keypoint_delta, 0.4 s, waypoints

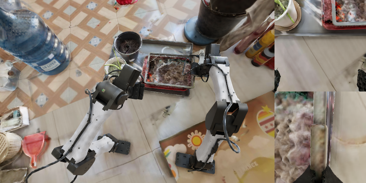R 266 790 397, -16 93 32, 96 22 -16, 6. L -84 623 244, 8 89 45, 98 1 -19, 92. Camera 891, -8 94 34, 100 9 0

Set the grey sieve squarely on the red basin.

R490502501503499506492497508 L500500500496500501504500499
